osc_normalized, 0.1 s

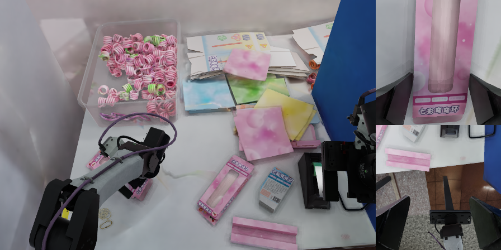R 274 -258 303, 47 0 -88, -2 -100 -1, 87. L 443 254 25, 34 61 -72, 88 -48 0, 81. Camera 6 -7 855, 61 9 -79, 5 -100 -7

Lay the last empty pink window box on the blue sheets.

[0.000, 0.000, 0.000, 0.000, 0.000, 0.000, -1.00, 0.015, -0.023, 0.078, -0.004, -0.005, -0.053, -0.70]
